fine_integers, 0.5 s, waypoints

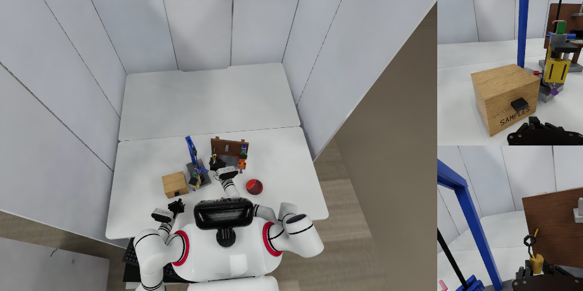R 477 12 145, 91 29 -30, 23 -95 -23, 22. L 296 218 48, 83 -29 -48, -34 -94 0, 0. Camera -112 20 1326, 49 -3 -87, -10 -100 -2
47657,1196,14495,-22983,-747,-16271,2232,29569,21781,4835,25228,-4416,15025,0

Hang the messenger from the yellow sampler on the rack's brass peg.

47695,1035,14470,-23008,-751,-16293,1136,30145,22682,4325,25327,-3960,15238,0
